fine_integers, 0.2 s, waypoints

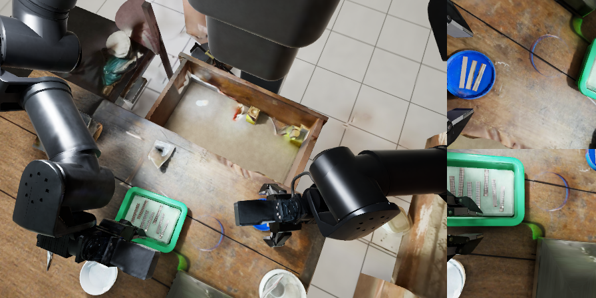R 458 -73 43, -2 21 -98, 99 12 0, 28. L 266 179 20, 14 -26 -96, -88 -48 1, 101. Camera 340 100 691, -27 -13 -96, -43 90 0
45781,-7281,4340,-19710,-22284,-2134,2818,26643,17890,1984,25491,-15108,3757,10085

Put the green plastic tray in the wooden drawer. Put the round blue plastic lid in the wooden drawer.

45615,-7040,3920,-19617,-22253,-2175,2718,26533,17990,956,25540,-15117,3748,9953
